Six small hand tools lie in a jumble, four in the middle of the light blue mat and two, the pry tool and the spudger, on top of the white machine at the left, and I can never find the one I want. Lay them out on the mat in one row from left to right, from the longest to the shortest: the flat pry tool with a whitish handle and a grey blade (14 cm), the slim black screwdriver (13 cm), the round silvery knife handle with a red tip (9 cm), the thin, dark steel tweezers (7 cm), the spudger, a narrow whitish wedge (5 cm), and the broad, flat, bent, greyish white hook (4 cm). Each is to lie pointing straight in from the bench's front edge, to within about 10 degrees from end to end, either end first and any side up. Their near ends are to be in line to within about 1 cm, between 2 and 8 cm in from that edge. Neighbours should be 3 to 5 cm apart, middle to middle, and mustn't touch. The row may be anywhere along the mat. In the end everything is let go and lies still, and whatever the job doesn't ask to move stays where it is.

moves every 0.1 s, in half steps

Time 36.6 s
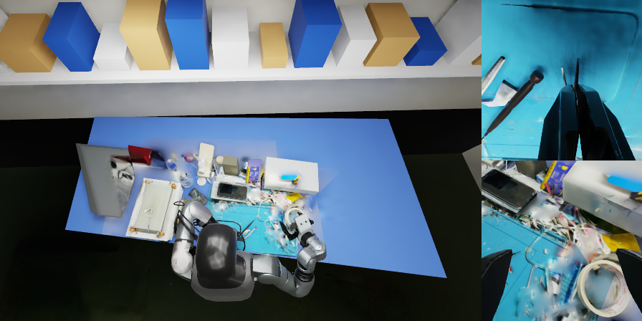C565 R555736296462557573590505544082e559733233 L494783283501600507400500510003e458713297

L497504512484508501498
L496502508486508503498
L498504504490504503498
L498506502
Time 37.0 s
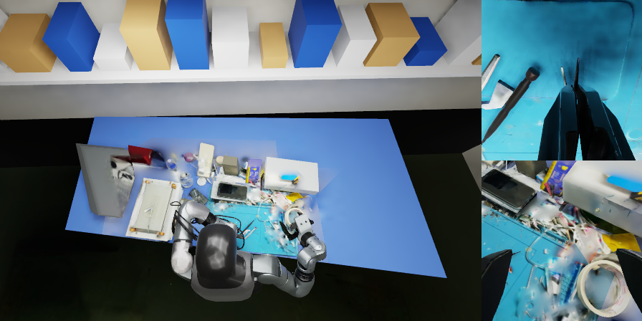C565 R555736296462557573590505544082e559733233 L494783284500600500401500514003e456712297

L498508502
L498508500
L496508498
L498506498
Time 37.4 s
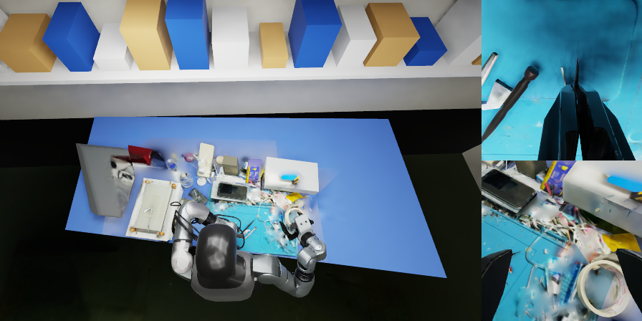C565 R555736296462557573590505544082e559733233 L494784285501600500401501514003e456713297

L498506498500500502520
L498504498500500502520
L498502498500500500515
hold
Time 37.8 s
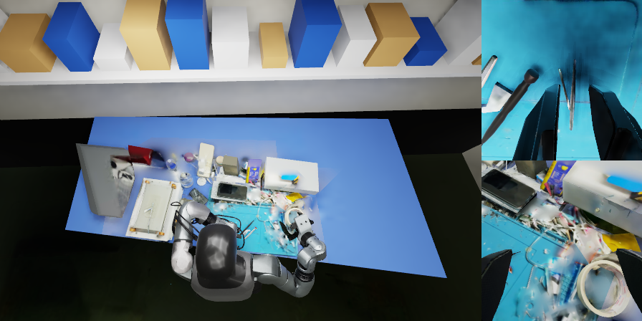C565 R555736296462557573590505544082e559733233 L494785284500600500401500514022e456713297

hold
hold
hold
L498490502
L498478502
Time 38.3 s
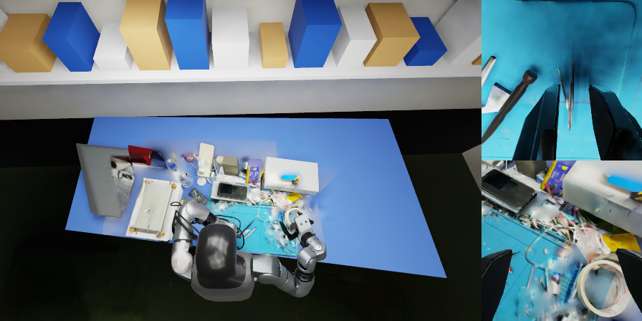C565 R555736296462557573590505544082e559733233 L493784284501600500401501514022e456712297

L500468500
L504462498
L512468503498508500500
L522472509498516500500
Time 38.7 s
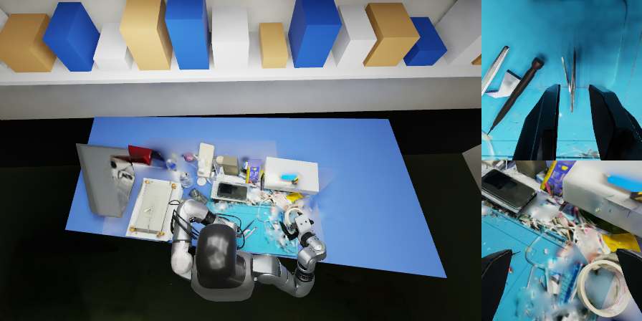C565 R555736296462557573590505544082e559733233 L494779284501600500401501515022e455709297

L537484516498528500500
L549490517500538500500
L555494523500542500500
L556494529500544500500
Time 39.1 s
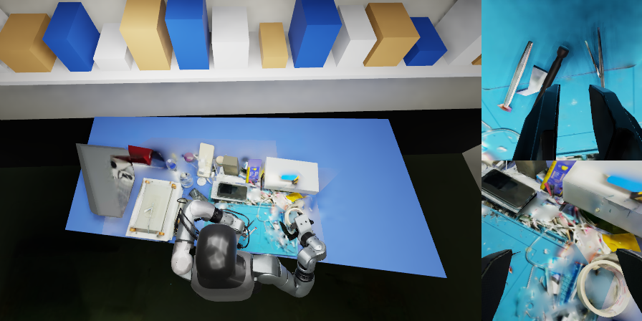C565 R555736296462557573590505544082e559733233 L502778287500600499408501538022e462708297

L554494531500540500500
L548494530502536498500
L537494524502528498500e534510490
L531494520502524498500
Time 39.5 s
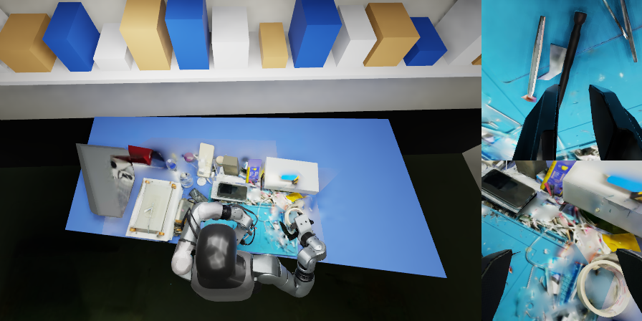C565 R555736296462557573590505544082e559733233 L509778290500600499417500555022e469708295

L527496517500518500500
L523496513500516500500
L519496511500512498500
L517496511500512498500
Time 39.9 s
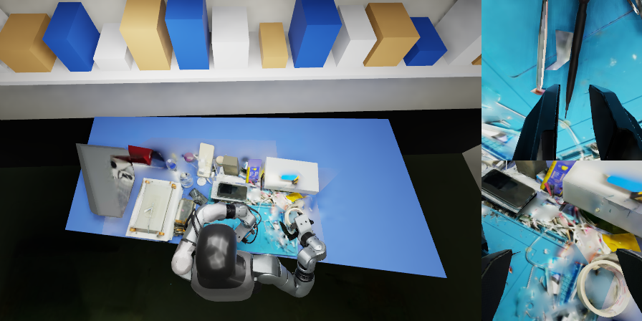C565 R555736296462557573590505544082e559733233 L512778292500600499423501564022e473710294

L519494511500512498500
L519494511502512500500
L513494511502508500500
L506494508
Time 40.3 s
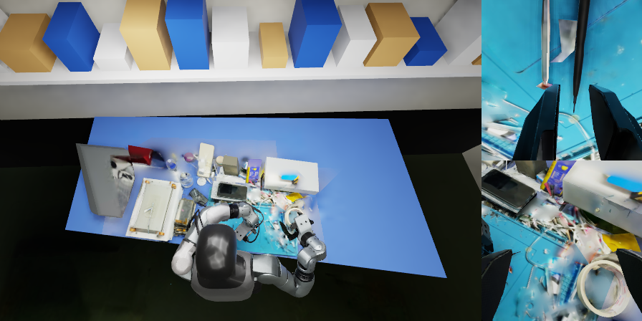C565 R555736296462557573590505544082e559733233 L515778293500600499428501569022e477710292

L502496506
L504496504
L504496504
L504496504
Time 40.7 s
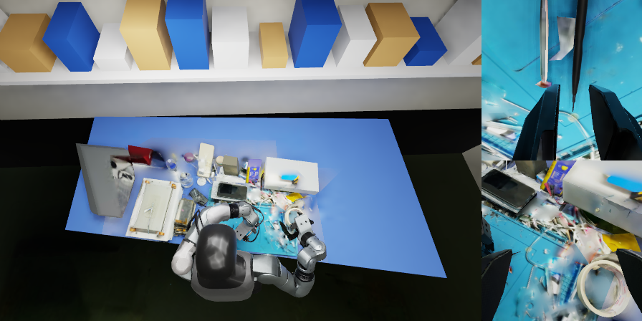C565 R555736296462557573590505544082e559733233 L515778294500600499428501569022e477710292

L502496502
hold
hold
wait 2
L498514502
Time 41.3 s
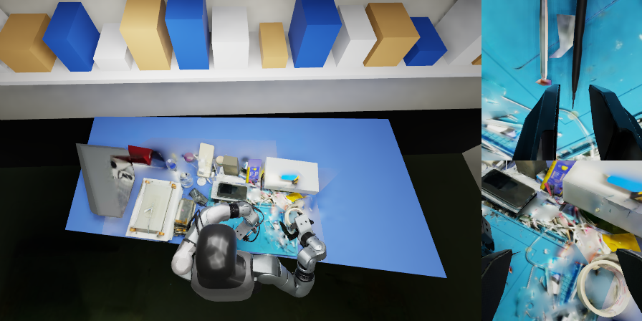C565 R555736296462557573590505544082e559733233 L515777294500600499428501569022e477710292

L496526504
L494538506
L494540504
L494534502
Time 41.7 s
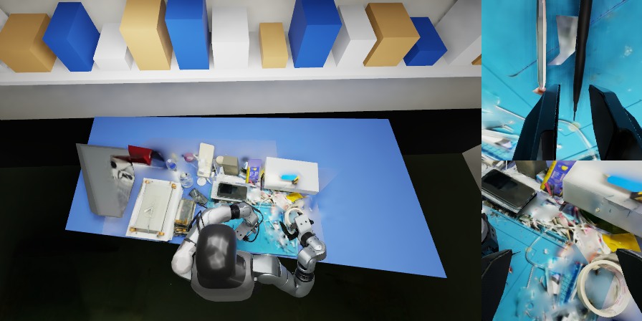C565 R555736296462557573590505544082e559733233 L516782294501600499428502569022e478713291

L494528504
L494520504
L496516502
L496512500
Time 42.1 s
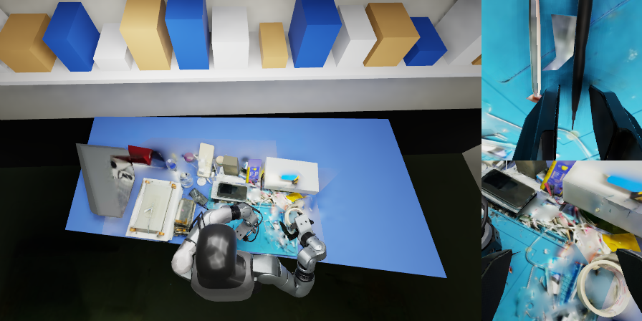C565 R555736296462557573590505544082e559733233 L515785294501600499428501569022e479715290

L496510498
L496508498500500502478
L496506498500500502478
L496506498500500502488
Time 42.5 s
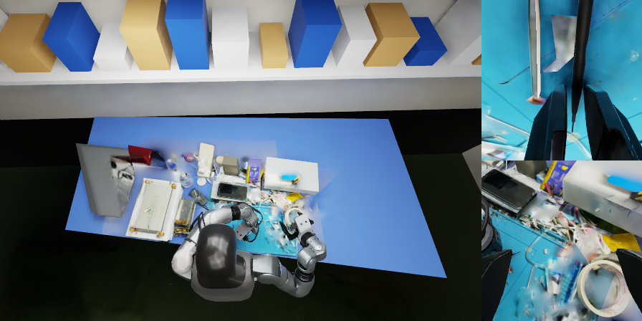C565 R555736296462557573590505544082e559733233 L515786294501600499428501569013e479715290

L496504498500500502488
L496504498500500502488
L496494498
L496482498
L498470498
L504458500
L492458500498492496490
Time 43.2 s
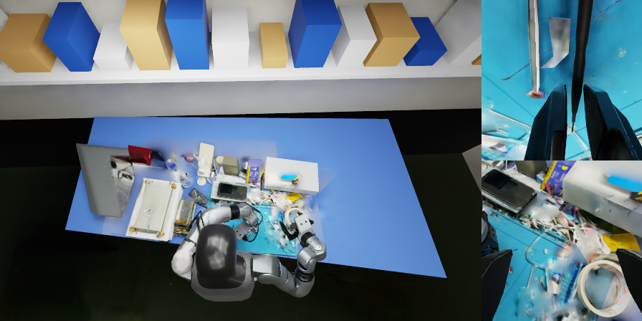C565 R555736296462557573590505544082e559733233 L514782295500600500428500569013e476713291

L480462501498486496490
L454474502498474496490
L440482501498466496490
L456488502500474498490e435500517
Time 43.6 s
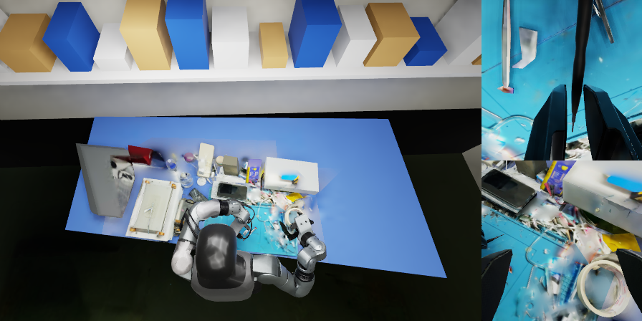C565 R555736296462557573590505544082e559733233 L504778297499600500417499556013e466709296

L458492496500476498490e437506511
L450492503500470496490
L454488510504476496490
L456490504502476496490
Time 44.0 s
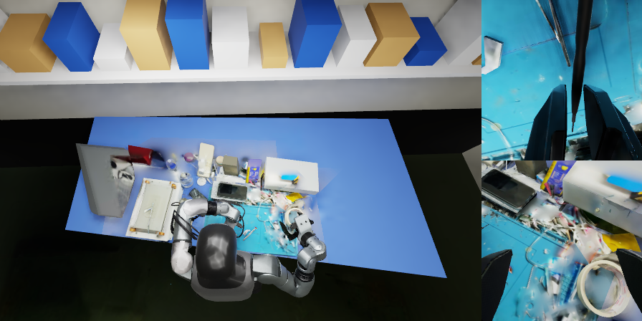C565 R555736296462557573590505544082e559733233 L495778297500600499409500542013e454710297

L448492505502472496490
L454494508502474498490
L456494504502478498490
L456494506502478498490
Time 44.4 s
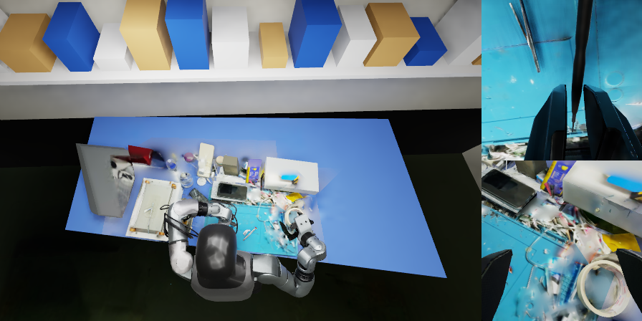C565 R555736296462557573590505544082e559733233 L486778298500600499404501527013e446709296

L452494509502476498490
L464502504502482498490
L472508503502486498490e467512488
L476510505504488498490e473514487
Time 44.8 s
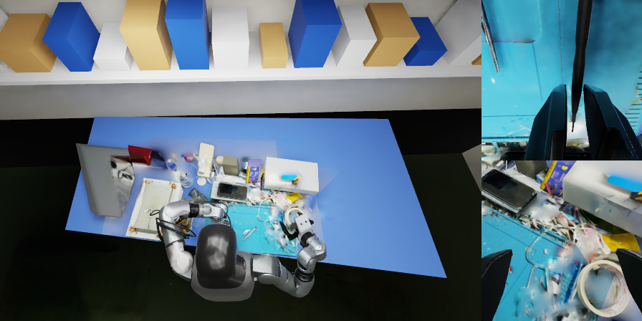C565 R555736296462557573590505544082e559733233 L479780298500600499401500516013e439710294

L484506509504490498490
L491500511506492498490
L494500508504494498490
L496502506
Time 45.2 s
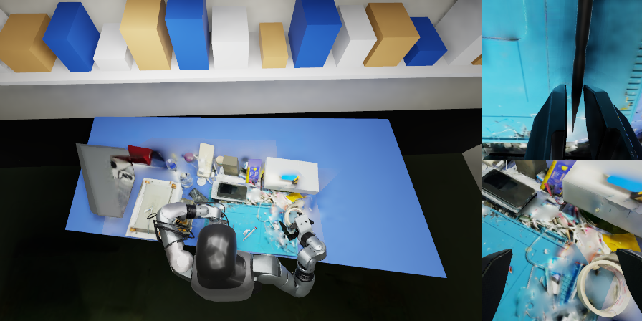C565 R555736296462557573590505544082e559733233 L476782299500600500401500510013e436711293

L500508504
L500510506
L502510508
L504504506
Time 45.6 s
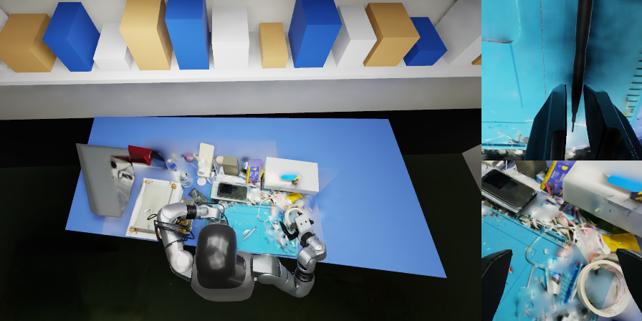C565 R555736296462557573590505544082e559733233 L475784299500600500400500510013e436713293

L504498504
L504496504
L504496504
L504496504
L504494504
L504494504
L504494504
L502496504
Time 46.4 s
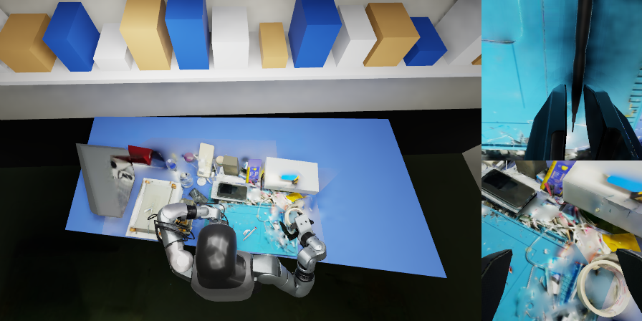C565 R555736296462557573590505544082e559733233 L476784299500600500401500510013e436713293

L500498504
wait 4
L502504500
L502508502
L502512502
L504516498
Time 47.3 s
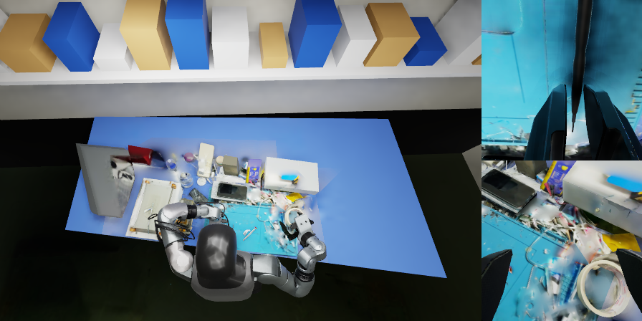C565 R555736296462557573590505544082e559733233 L476784300501600502400501509013e436713293

L502514494
L500512494
L500508494498502500514
L500506494498502500510
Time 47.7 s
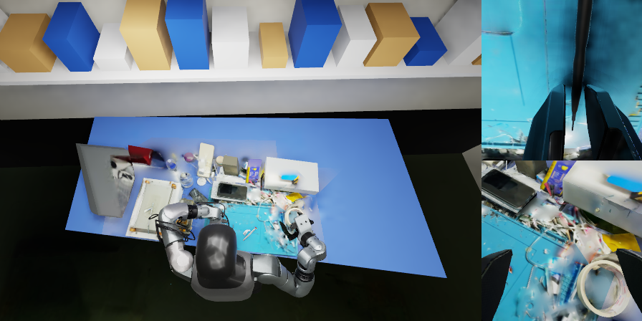C565 R555736296462557573590505544082e559733233 L476785301501600502400501510019e437714293

L500506492496502500508
L500506492
L498504494
L500502496
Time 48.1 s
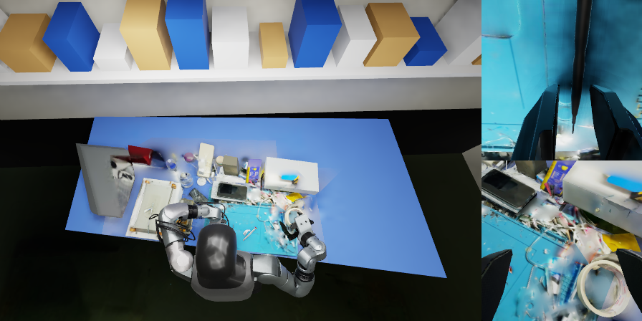C565 R555736296462557573590505544082e559733233 L476786300501600501401501510023e437714293

L500488496
L500476496
L500462496
L502456502
L518462499500506500500
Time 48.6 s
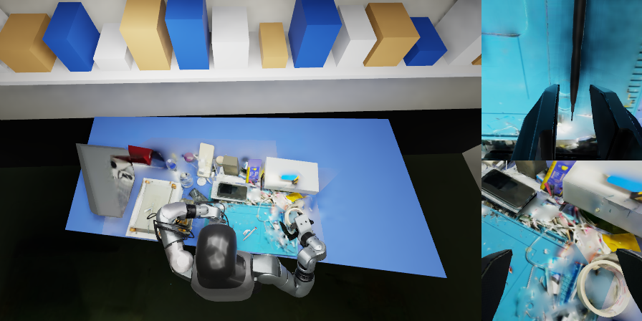C565 R555736296462557573590505544082e559733233 L476781300501600500401501511023e437711293

L534470494500512500500
L558480489500524500500
L573488484500530498500
L560492491502524498500e547514512
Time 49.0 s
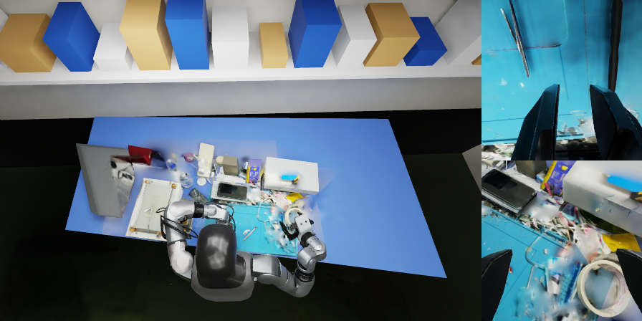C565 R555736296462557573590505544082e559733233 L486778296501600499404501527023e444711296

L558494493502524498500e546516508
L566494493502528500500
L560496493502526500500
L558494497502524500500
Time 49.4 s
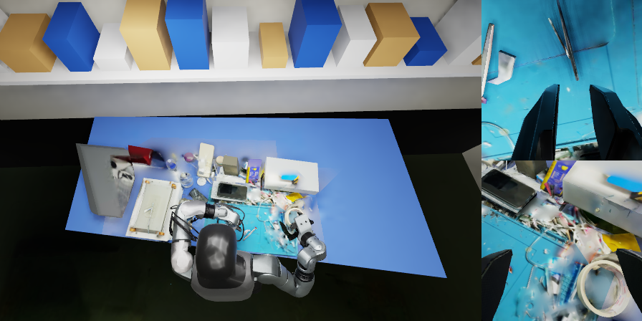C565 R555736296462557573590505544082e559733233 L496778293501600499409501541023e453713297

L566494495502526500500
L560494493500524498500
L556494495500520498500
L552494497500520498500
